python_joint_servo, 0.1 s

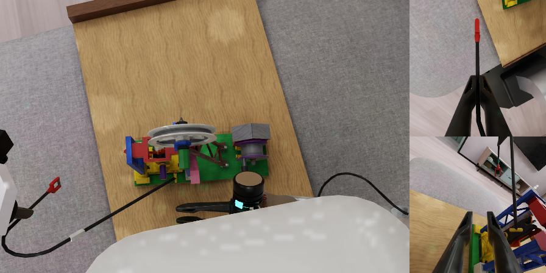R joints -34 -31 80 2 -6 -8 -17, 185 44 116, 27 96 -11, 77 -15 63, 15. L joints -82 83 -86 -15 -101 3 76, 227 251 189, -8 -21 -97, -37 -90 23, 4. Camera 163 17 781, 19 -4 -98, -20 -98 0
right.servo_j([-0.590, -0.534, 1.389, 0.027, -0.113, -0.144, -0.298])
right.gripper.move(0.015)
left.servo_j([-1.435, 1.451, -1.499, -0.265, -1.768, 0.048, 1.322])
left.gripper.move(0.004)

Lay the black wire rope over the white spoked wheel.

right.gripper.move(0.016)
left.servo_j([-1.399, 1.435, -1.524, -0.284, -1.747, 0.072, 1.267])
left.gripper.move(0.000)
